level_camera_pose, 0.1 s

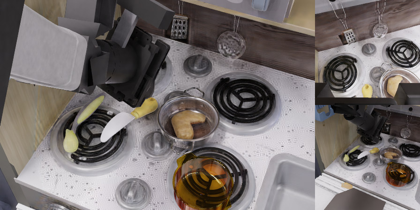R -29 566 483, 47 65 60, 77 4 -64, 36. Camera 645, 0 78 62, 100 0 0
R493641371547565560577504436036

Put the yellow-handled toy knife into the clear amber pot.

R492646369546568557576503435036
